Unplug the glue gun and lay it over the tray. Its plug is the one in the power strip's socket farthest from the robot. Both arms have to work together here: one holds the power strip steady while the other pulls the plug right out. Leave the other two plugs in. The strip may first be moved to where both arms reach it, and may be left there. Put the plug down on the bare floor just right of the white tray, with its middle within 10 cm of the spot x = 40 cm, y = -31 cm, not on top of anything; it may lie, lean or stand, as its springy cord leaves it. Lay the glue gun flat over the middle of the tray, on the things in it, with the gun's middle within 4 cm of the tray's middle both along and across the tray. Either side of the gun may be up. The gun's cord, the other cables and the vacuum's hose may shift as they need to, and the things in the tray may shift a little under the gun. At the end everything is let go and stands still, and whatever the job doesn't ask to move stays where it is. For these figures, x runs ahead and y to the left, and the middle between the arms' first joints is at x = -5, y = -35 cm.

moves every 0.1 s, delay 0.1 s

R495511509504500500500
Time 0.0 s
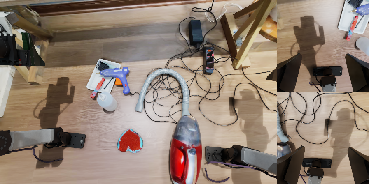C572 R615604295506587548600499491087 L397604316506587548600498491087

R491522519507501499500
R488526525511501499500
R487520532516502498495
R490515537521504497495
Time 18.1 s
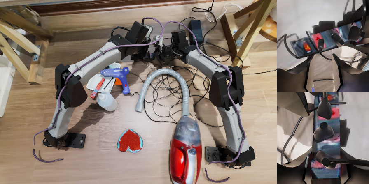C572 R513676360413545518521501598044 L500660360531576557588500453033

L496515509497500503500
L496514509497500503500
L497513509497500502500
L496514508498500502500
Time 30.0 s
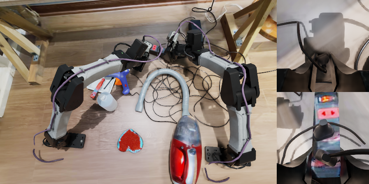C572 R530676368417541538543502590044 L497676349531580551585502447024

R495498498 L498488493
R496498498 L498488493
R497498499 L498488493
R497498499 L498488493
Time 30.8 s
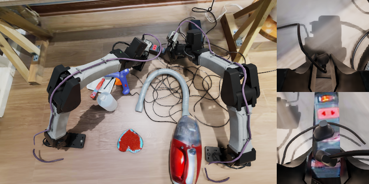C572 R530676368418543539544502590044 L498672348533579552584500446024

R496498499 L497503497
R496498499 L497503497
R496498499 L497503497
R497498499 L497503498
R498498500 L497503498
R498498500 L497503498
R498498500 L497503498
R498498500 L497503498
R498498500 L497503498
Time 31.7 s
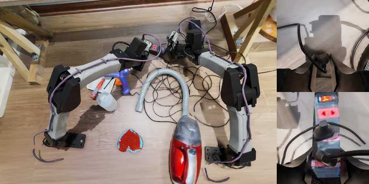C572 R530676368418543539544502590044 L497672348533579551584500446024

R498498500 L498502498
R499498500 L499502499
R499498500
R499498500
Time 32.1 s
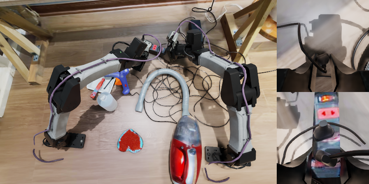C572 R530676368418543539544502590044 L497672348532580551584500446024

R499499500
R499499500500499501514 L499501500500500500517
R499499500500500500514 L499501500500500500517
R499499500500500500513 L499501500500500500515
hold
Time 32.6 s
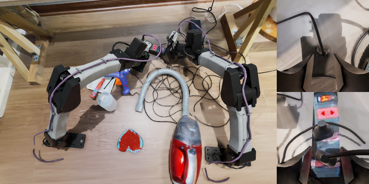C572 R531676368419543540545502589056 L497673348532580550584501446039

R498499500
R498499500
R498499500
R505488498 L494483491501501500500
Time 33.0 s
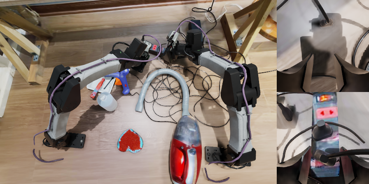C572 R531676368419543540545503589057 L497673347532581550584501446040

R511477495 L487469481501502500500
R517467494 L484464483500509500500
R520460493503498501500 L487465491500516500500
R526462491503497501500 L488477498499522502500
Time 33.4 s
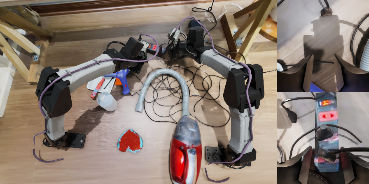C572 R532669368420544540546503589057 L493665343534580549582500442040

R529469488501497501500 L483491499497524505500
R530474485499496501500 L480494502497524505500
R528476482498495501500 L483487503498525504500
R521484483499495501500 L491483503499521501500
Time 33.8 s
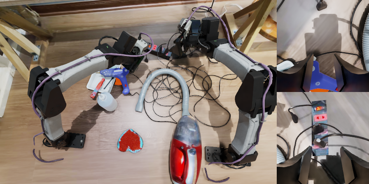C572 R541655367421543544549501587057 L488662341541583538568500426040

R522484481498498499500 L494479503500520500500
R525485479498501498500 L493481502500521501500
R524488481497502498500 L492484502499518501500
R531486483498506496500 L488485502499518501500
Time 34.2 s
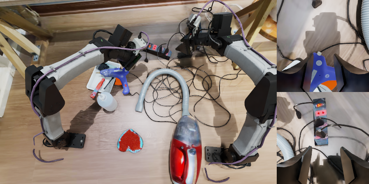C572 R548647363422545544551502586057 L486657342546584529552500415040

R536488485497511494500 L484490500498518503500
R536494484496512493500 L483493499497518504500
R525499490497508495500 L476494497497519506514
R514506495497504497500 L469497494496521508514
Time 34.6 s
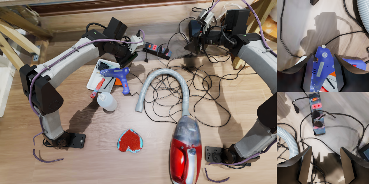C572 R557639358430549552559500581057 L482652342549585522538501408043

R507514497497502499500 L460504490495521511525
R505516497497501500500 L458505488495519511517
R504514498 L462504488495517510510
R503511499 L474501490496512507500
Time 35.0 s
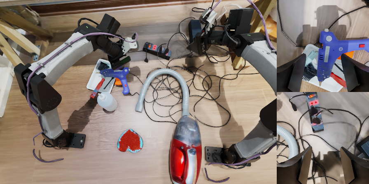C572 R559639357432551553562500579057 L471652341544589512521502402070

R503509500 L478499490496511506517
R503509500 L480497492497509505517
R503508500 L479496494498508505510
R502509500 L480495496498506504500
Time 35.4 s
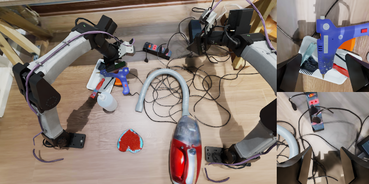C572 R559639357433552553562501578057 L465654338539592505511501401086

R503508500 L481495496498505504500
R503509500 L483495496498505504500
R502509500 L483496496498504504500
R503509500 L483496496499504504500
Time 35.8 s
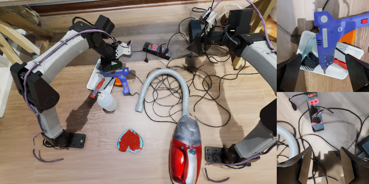C572 R559639357433552553562501578057 L462653337537593502505500400086

R503509500 L483495497499503504500
R502509500 L485496497499502504500
R502509500 L487499497498501504500
R502509500 L488501497498500503500
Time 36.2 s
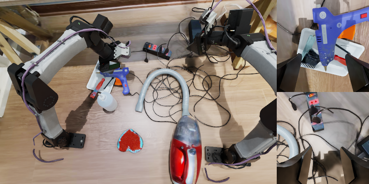C572 R559639357433552553562501578057 L460652337536593502502501400086

R502509500 L488501498498500503500
R502509500 L488501498498500503500
R502507501 L489501498498499503500
R502503502 L489501497498499503500
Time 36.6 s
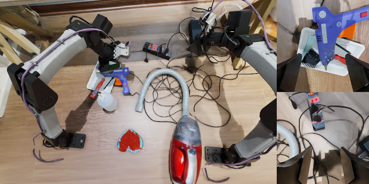C572 R559641357433553552562502578057 L460652337536593502501501400086

R501500503 L490501497498499503500
R499500503 L490501497498499503500
R499499503 L490501498498499503500
R499499503 L490502498498499503500
R498499503 L490502498497499503500
R499499503 L490502498498499503500
R499499503 L490501498498499503500
R499499503 L490502498498499503500
R499499503 L490502498497499503500
R498499503 L490516496497499503500
R498500502 L490528495498499503500
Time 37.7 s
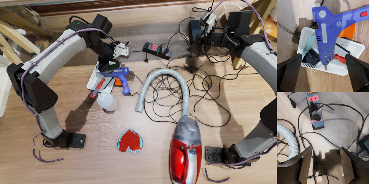C572 R560641357433553553563502578057 L460652337536593501501501400086

R498500501 L490533495498499503500
R498501500 L495530503
L499522510504500500500
L499519511504499500500
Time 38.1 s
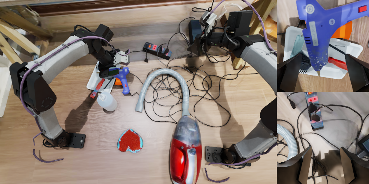C572 R560641357433552553563501578057 L457662332533594496501495400086

L499514510503499500500
L498513508
L497513507
L496515505
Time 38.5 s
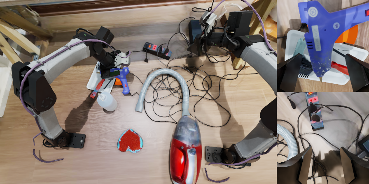C572 R560641357433552553562501578057 L458665334534594498501498400086

L496515506
L497515506
L496516506
L496515505
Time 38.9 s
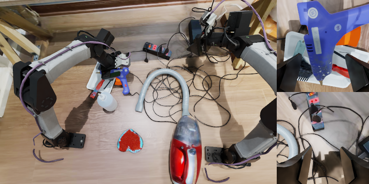C572 R560641357432551553562502579057 L458667334535594499501499400086

L496513504
L495511504
L495511504
L495511503
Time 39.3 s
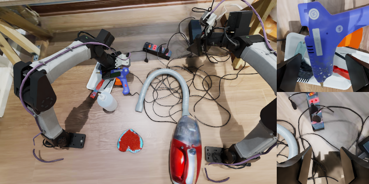C572 R560641357432551553562501579057 L458668334535594500501499400086

L495511503
L495511503
L495511503
L495511503
L495511502
L495511502
L495511502
L495511502
L495511502
L495511502499500503460
L494511502499500503460
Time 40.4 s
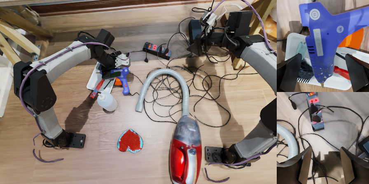C572 R560641357432551553562501579057 L458668334535593500501500400079

L495511501499500502460
L495511501499500502460
L495511501498500502460
L495511501498500502460
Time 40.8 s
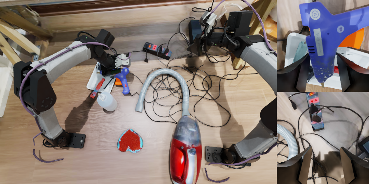C572 R560641357432551553562501579057 L458668335535594501501500400053

L495510501
L495510501
L495511501
L495510501
L495511501
L495510501
L495510501
L495510501
L495511501
L495511501
L495510501
L495510501
L495510501
L495497501
L495484501
L491475505
L488468508
L477477514
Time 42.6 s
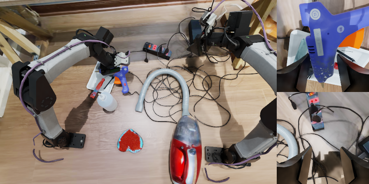C572 R560641357432551553562501579057 L457664336535594501501501400053

L467488516
L469497512497500502490
L471504511496501502490
L478505510497502501490
